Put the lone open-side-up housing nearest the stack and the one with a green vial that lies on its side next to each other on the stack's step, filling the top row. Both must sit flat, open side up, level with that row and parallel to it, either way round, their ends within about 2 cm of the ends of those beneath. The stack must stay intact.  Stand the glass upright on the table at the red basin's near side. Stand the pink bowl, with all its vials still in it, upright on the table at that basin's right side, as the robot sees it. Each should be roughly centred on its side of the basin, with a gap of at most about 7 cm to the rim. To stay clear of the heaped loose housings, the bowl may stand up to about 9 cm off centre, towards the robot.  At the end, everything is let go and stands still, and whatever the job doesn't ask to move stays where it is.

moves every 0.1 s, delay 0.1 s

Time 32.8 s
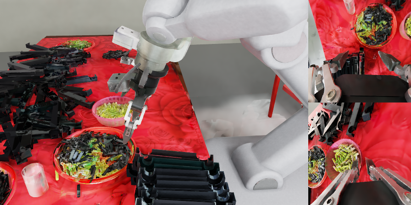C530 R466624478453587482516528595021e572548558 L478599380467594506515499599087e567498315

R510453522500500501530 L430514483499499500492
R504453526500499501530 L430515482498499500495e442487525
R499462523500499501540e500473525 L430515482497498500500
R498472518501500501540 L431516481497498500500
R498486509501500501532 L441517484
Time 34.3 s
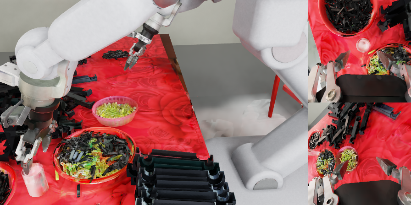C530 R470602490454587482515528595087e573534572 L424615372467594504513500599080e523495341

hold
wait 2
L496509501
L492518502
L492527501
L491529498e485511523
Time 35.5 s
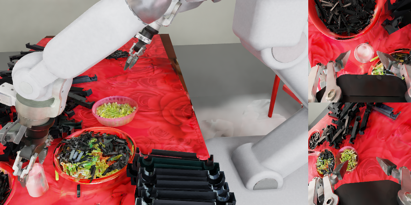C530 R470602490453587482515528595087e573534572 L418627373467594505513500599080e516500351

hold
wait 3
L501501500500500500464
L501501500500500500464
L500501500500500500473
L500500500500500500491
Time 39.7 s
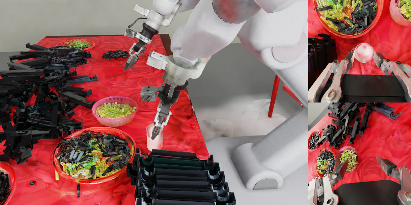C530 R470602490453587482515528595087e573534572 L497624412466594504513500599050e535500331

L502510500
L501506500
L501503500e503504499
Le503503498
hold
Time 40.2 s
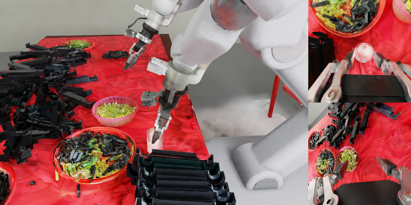C530 R470602490453587482515528595087e573534572 L497627412467594504513500599050e535503332

hold
L501500500500500500521
L501500500500500500521
L501500500500500500516
L501500500500500500505
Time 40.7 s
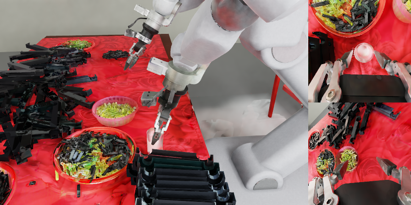C530 R470602490453587482515528595087e573534572 L497627412467594504513500599067e535503331

hold
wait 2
L500493500
L500485500
L499473500
L498465501
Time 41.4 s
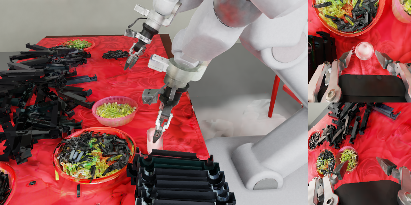C530 R470602490453587482515528595087e573534572 L498623412467594504513501599070e537501330

L500458494
L503453487e531481475
L505458483501500500515e537484475
L506465486502500501515
L504474488501500501515
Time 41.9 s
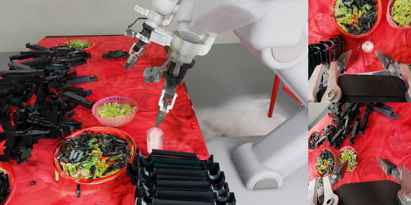C530 R470602490453587482515528595087e573534572 L500606406468595504513500599073e547493321

L503481492500500500508
L500489497
L498495500
L499499501
hold
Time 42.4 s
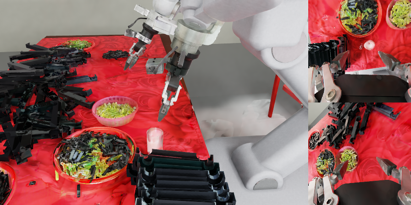C530 R470602490453587482515528595087e573534572 L502598402467594504513500599088e554488317

hold
hold
hold
hold
hold
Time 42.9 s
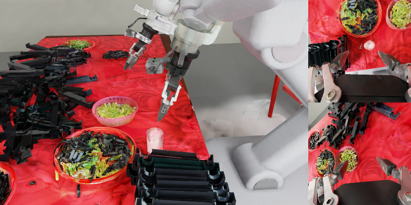C530 R470602490453587482515528595087e573534572 L502598402467594504513500599088e554488317

hold
hold
hold
hold
hold
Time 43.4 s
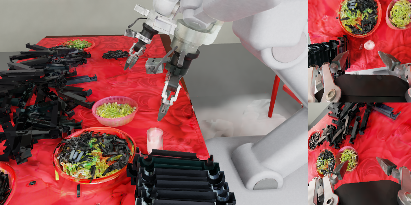C530 R470602490453587482515528595087e573534572 L502598402467594504513500599088e554488317

done
